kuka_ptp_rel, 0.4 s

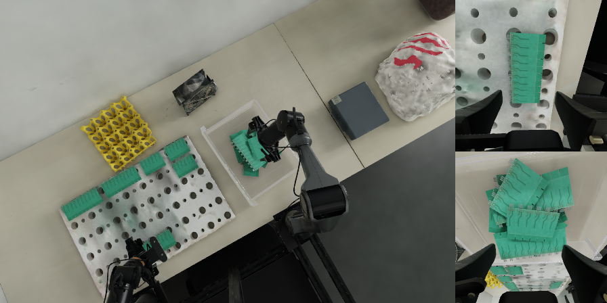R joints -16 98 -62 24 65 64, 297 -302 118, 2 37 -93, -100 5 0, 98. L joints -31 71 -30 2 50 55, 151 209 98, 7 -1 -100, -100 -3 -7, 78. Camera 194 -121 1111, 13 -8 -99, -48 -88 0

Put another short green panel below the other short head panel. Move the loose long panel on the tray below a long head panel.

R: PTP_REL {A1 -1.72, A2 0.70, A3 0.22, A4 0.19, A5 -0.60, A6 -0.49}
R: GRIP(98.5)
L: GRIP(77.0)
